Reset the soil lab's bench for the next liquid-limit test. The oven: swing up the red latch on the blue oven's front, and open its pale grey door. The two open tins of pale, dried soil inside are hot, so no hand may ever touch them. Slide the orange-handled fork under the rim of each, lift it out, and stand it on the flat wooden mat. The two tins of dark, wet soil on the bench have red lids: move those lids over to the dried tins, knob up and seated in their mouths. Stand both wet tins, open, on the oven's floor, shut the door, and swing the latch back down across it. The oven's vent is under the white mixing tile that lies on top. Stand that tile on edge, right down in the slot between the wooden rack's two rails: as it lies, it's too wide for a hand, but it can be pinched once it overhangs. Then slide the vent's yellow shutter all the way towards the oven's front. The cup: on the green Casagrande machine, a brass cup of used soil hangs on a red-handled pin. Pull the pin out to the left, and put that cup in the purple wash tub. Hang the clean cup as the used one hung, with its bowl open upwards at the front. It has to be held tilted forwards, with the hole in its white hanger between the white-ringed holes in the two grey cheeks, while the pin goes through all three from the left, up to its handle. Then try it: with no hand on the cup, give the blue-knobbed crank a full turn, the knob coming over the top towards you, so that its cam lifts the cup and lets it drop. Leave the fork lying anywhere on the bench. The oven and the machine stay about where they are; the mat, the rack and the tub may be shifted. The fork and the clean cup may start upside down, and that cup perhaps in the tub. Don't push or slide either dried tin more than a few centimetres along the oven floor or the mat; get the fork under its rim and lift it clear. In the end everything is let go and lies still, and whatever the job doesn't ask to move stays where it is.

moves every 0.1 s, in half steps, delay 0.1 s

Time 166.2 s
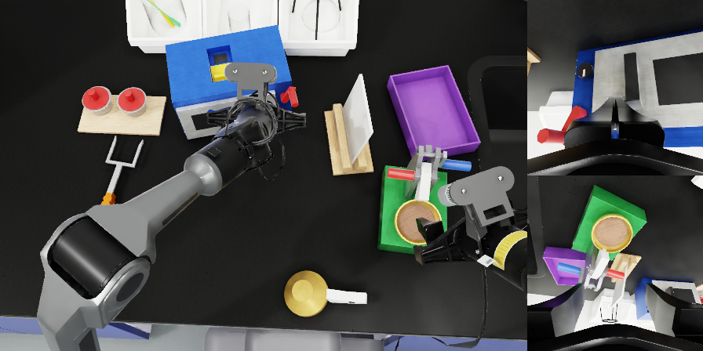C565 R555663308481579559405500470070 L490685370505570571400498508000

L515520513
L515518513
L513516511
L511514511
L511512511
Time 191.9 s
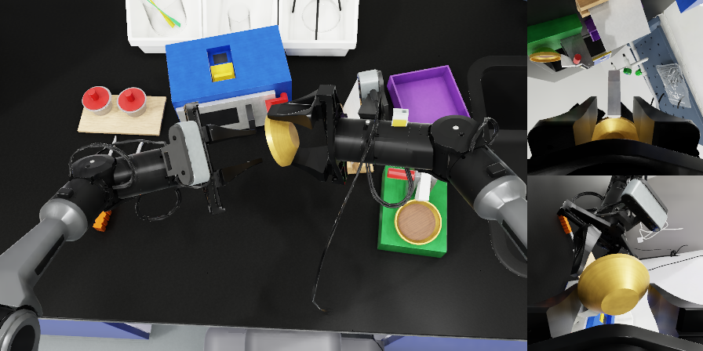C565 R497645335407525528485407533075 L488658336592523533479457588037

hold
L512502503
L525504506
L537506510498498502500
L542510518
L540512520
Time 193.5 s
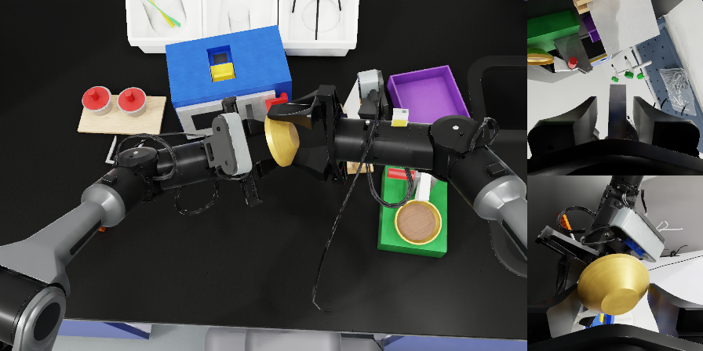C565 R497645335407525528485407532075 L501661340591524533479459589037

L498496500
L498496498
L498496498
L500496498
L500496498
L500496498
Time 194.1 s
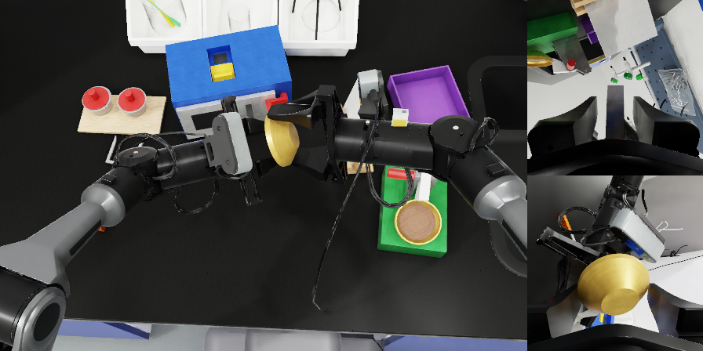C565 R497645335407525528485407532075 L501661340591524534478459588037

hold
hold
hold
hold
L500502500500500500463
L500500500500500500463
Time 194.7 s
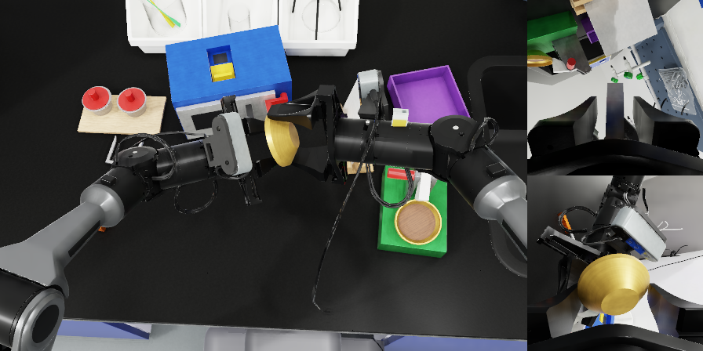C565 R497645335407525528485407532075 L501661340591524533479458588030

L500500500500500500477
L500500500498500498485
L500500500500500498485
L500500500500500500485
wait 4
R500500500500500500514
R500500500500500500512 L498500500
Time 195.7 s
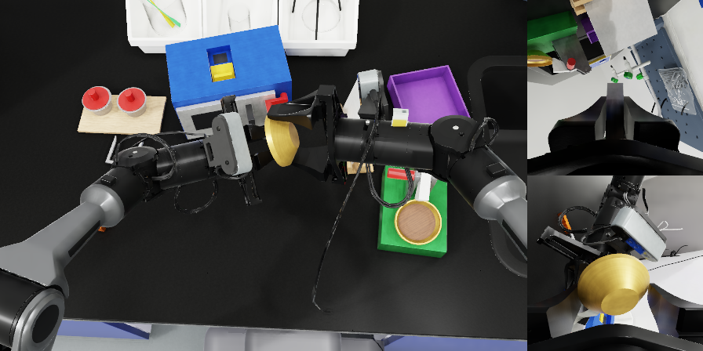C565 R497645335407525528485407532075 L501661340591524533479458588016

R512498497500500500510
R522498496 L498500502
R545496485502500496500
R564496477501500494500
R573532444514492462500
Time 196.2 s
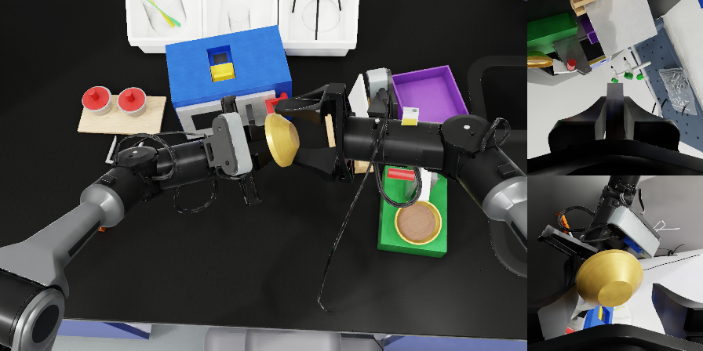C565 R501643334407524529486406532085 L501661340591525533479458588016

R570572417527486433500
R583600407539482408500 L501500506508498503490
R600610415548482397500 L505500512517496510490
R625602439554486394500 L509500527541492526490
R640592458560488393500 L516498539560488540490
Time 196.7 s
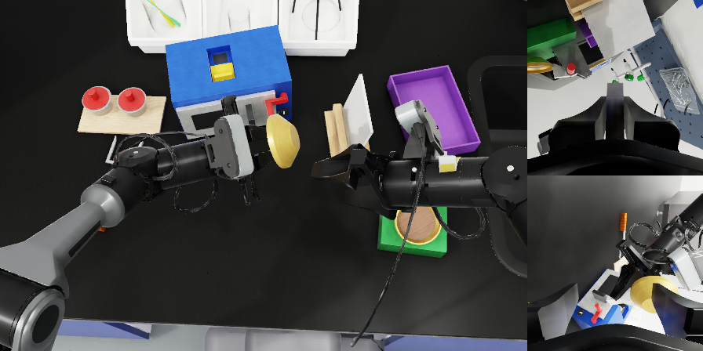C565 R517653316422558526441419505085 L501662341590527535481451585016

R655570480564488395500 L514490543573488551490
R664550495568488395500 L512486543576488557490
R656528508565490405500 L506482538575490563490
R645510520564492413500 L503478532573492565490
R596502531546496441500 L496478524568494572490
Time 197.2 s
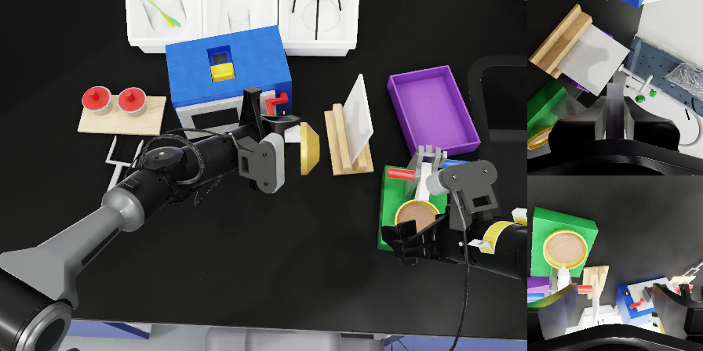C565 R546663304465582546407475473085 L503664349576537554505415552016

R554498539531500465500 L492478519564496576490
R523496544520502482500 L493490535556496579490
R515496545517502490500 L495502553553498585490
R512496543517502492500 L495520567545498590490
R510496543517504492500 L491538571536496599490
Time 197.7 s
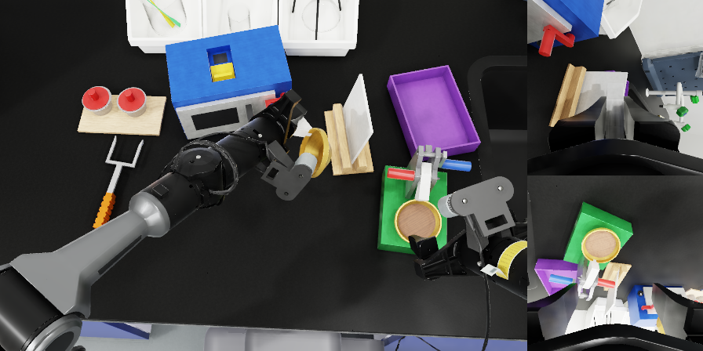C565 R553663303477582553405494468085 L504664355555546569550415516016

R510496541515504492500 L490552557524500602490
R507494533514502495500 L492554541516506603490
R503494526510502499500 L494554519508514600490
R500494516508500499500 L494552505502518598490
R499496508 L493550493497520587490
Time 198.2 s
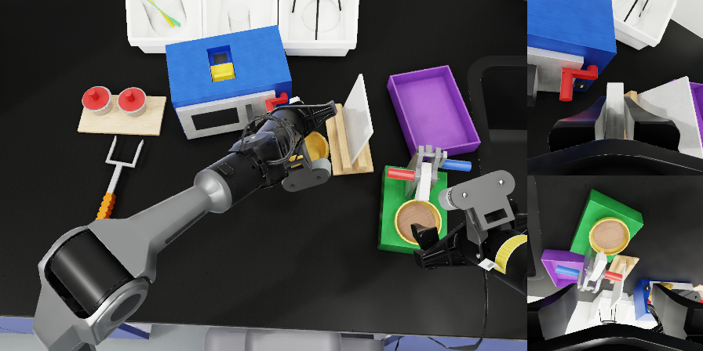C565 R555663307480579558405498469085 L505679364523566572592462506016

R498498504 L491548487496520577490
L487534491499514550490
L484518500505508530490
L483494508510504517490
L483478510511502513490
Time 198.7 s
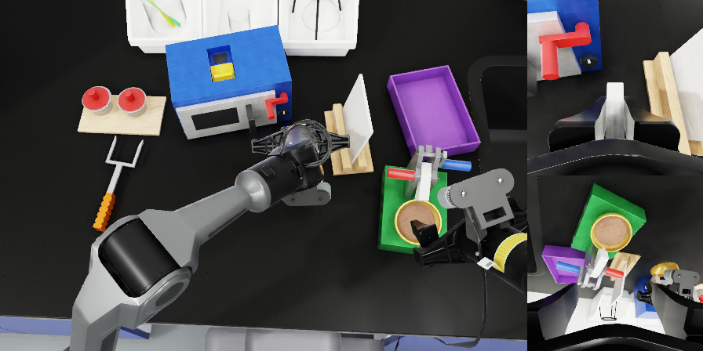C565 R555662308480578560405500469085 L506693361506577564600494497016

L483472510511502513490
L483470510513502513490
L483470510513502513490
L483468510513502513490
L483470508511502511490
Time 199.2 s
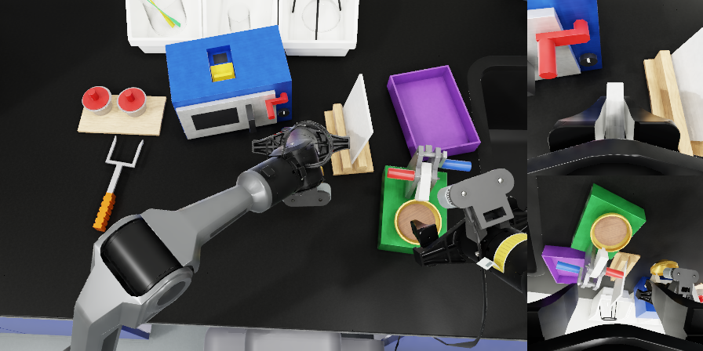C565 R555662308480578560405500469085 L506693361506577564600495497016

L485474508509502509490
L488480505507500505490
L492490503
L496498500
hold
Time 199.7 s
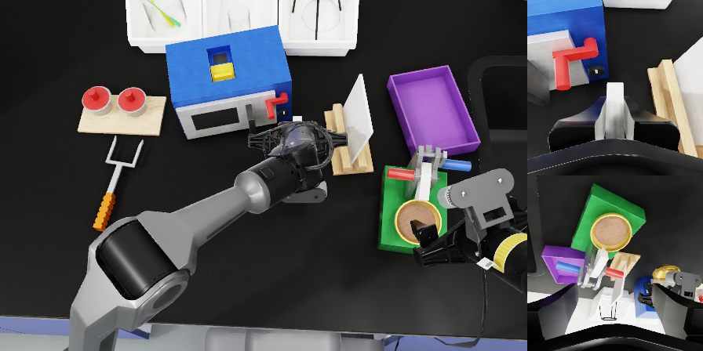C565 R555662308480578560405500469085 L504690362503574567600499496016

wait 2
L500506500
L500512500
L500526502
L502536502
L504544502
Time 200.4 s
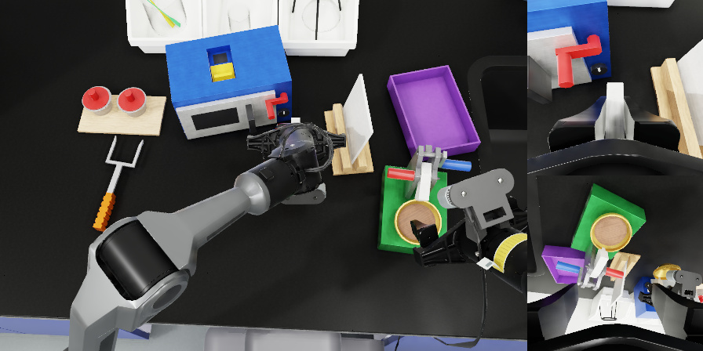C565 R555662308480578560405500469085 L504691362502574568600500497016

L506548501
L506542501
L506532501
L506520501
L504514502
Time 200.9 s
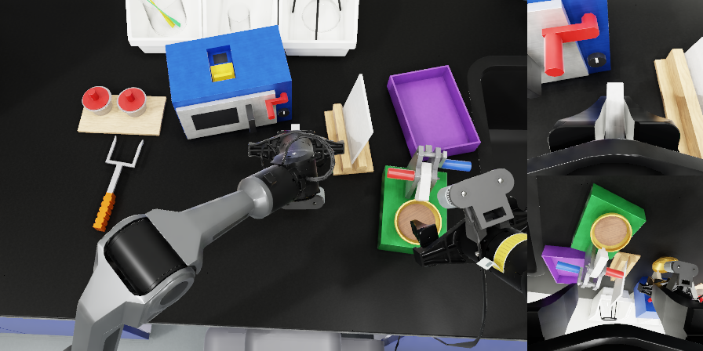C565 R555662308480578560405500469085 L504697362503573568600499497016

L504512500
L504512500
L504512500
L502510500
L502506500
hold
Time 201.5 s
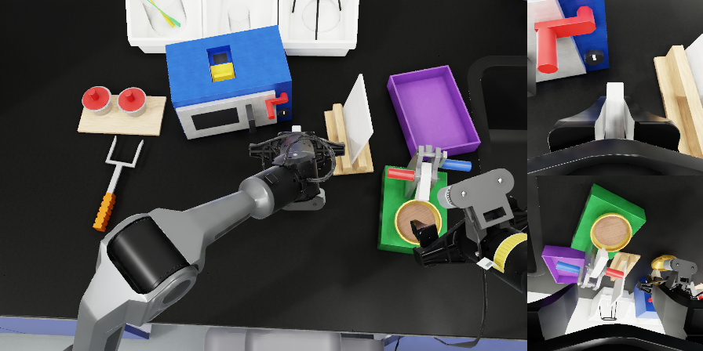C565 R555662308480578560405500469085 L504698362503574568600499497016

hold
hold
hold
R502498500500500500460 L500500500500500500529
R502498500500500500460 L500500500500500500529
R502500500498500502464 L500500502500500500523
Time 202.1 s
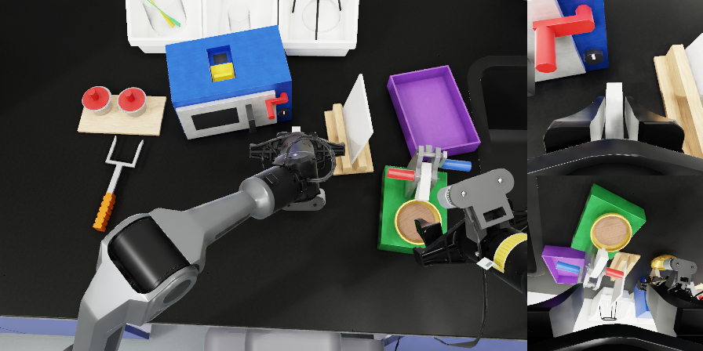C565 R555662308480578560405500469062 L504698362503574568600499496030

R500500500498500502484 L500500500500500500505
R500500500498500500494 L499476494
L501452488
L502434482500502498500
L502424480499500494500
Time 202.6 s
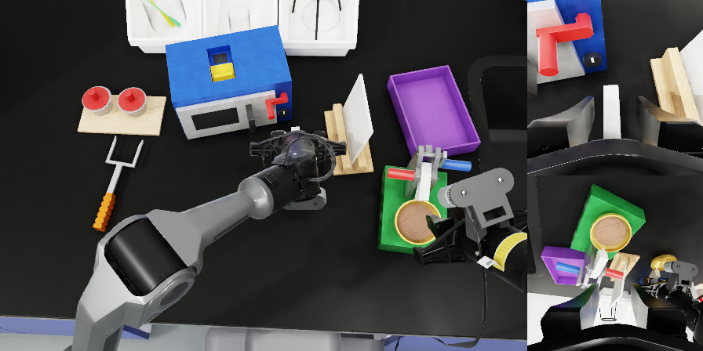C565 R555663308480578559405499469036 L505695361504573568600499495043

L517440472496498456500
L533458467492494420500
R509516507496514498500 L547472447481494391500
R516530516492526497500 L549476433472494378500
R521540526492538497500 L543468411457496378500
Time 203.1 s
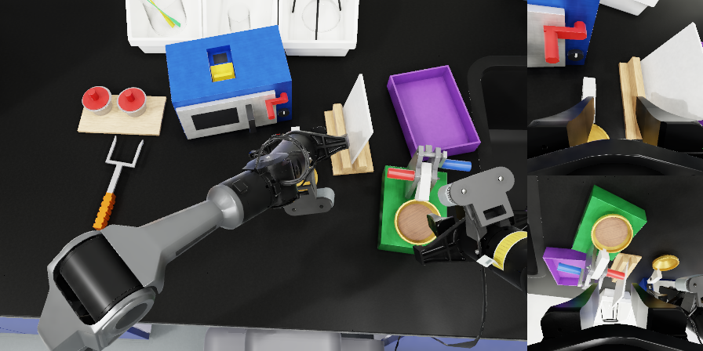C565 R555664309483579558404499472036 L509685354531569565592460498043

R521544532496542496500 L540458395448498379500
R516542537500540496500 L561456425440504383500
R510538537504538496500 L581458464430506384500
R493540547512540499500 L589474489419514396500
R480544556518544502500 L586490495410520407500
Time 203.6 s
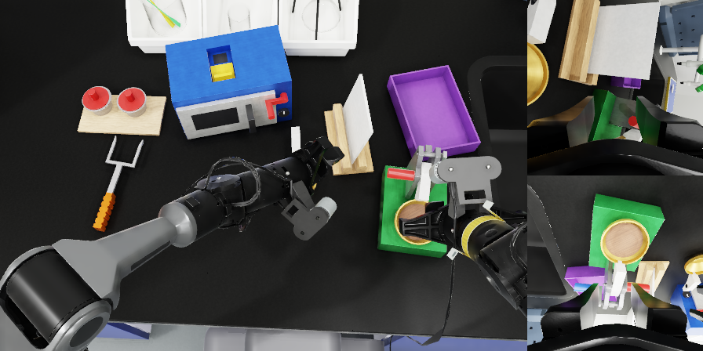C565 R558673315500582557400500500036 L520680339575548545542412523043

R484530542518532502500 L575500490412524422500
R496512522514516499500 L565500483415526436500
R509498507508504495500 L559496484441518456500
R512496499503500492500 L555488488467510469500
R514498497503498492500 L540480498484500478500
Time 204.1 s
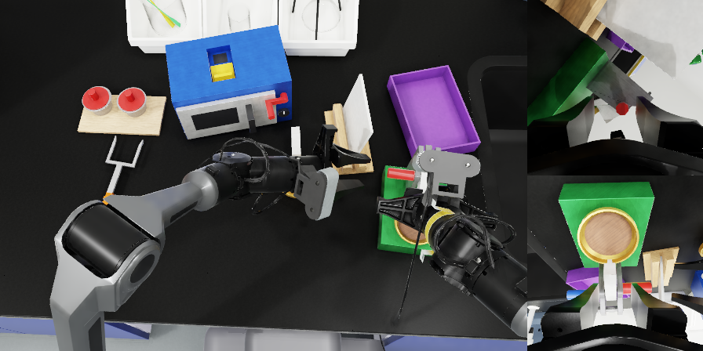C565 R554678322508579561402495518036 L532686337593533514518423562043

R514496497503498492500 L528472499490498481500
R514496499501498492500 L517468504490496481500
R508496497 L511468509490494481500
R506496497 L511468509490494481500
R506496497 L509468509490494481500
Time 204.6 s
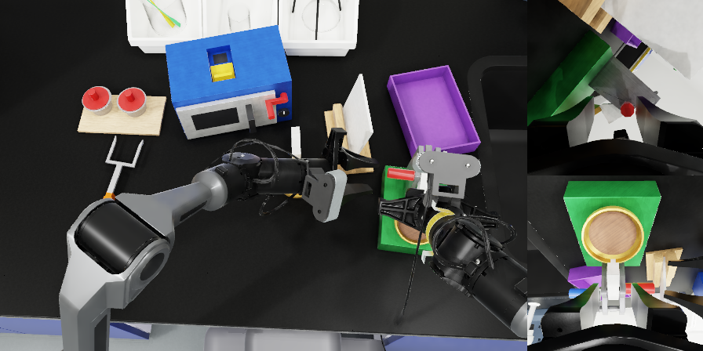C565 R555678322509578562401498517036 L535687335594532511518424563043

R506498497 L509472509490494483500
L507478507493496487500
L503486506495496490500
L500492504
L500496502
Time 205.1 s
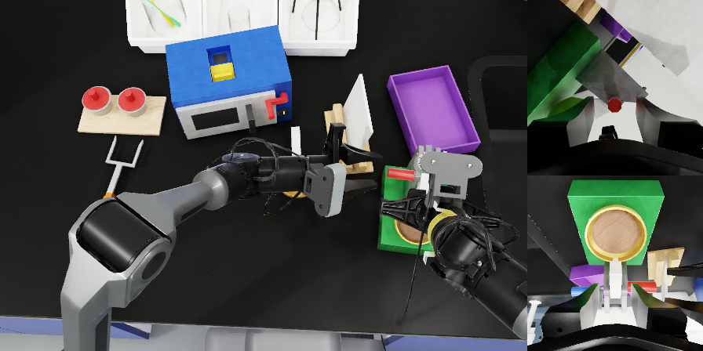C565 R555677322510578562401499517036 L537683336596525513511426566043

hold
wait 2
R500506502
R500510502 L498502500
R501524508 L514502497
R501536514 L531502493
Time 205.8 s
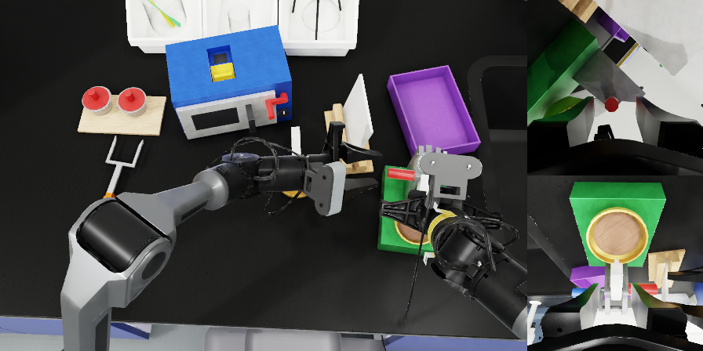C565 R556678321510578562401500516036 L537683336596524513510426566043

R502546520 L545500489
R502550522 L551498491
R501538526 L540498496
R501526528 L528498499
R500514524 L513498505
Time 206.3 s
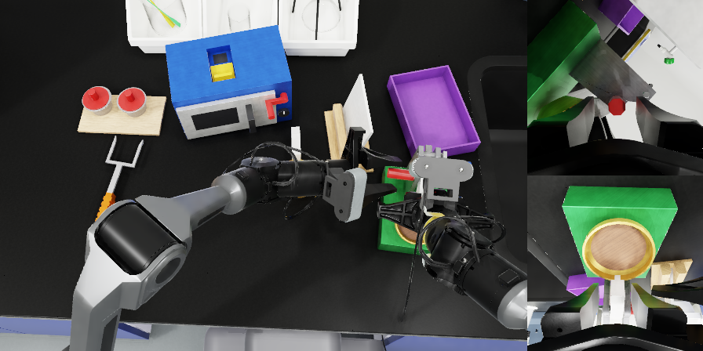C565 R556686324510578562401501516036 L545684334596524512511425566043

R502508520 L507498505
R501502514 L503496506
R499498512502504504500 L503494506
R499498510502504504500 L503494506
R499498510502504504500 L503494506
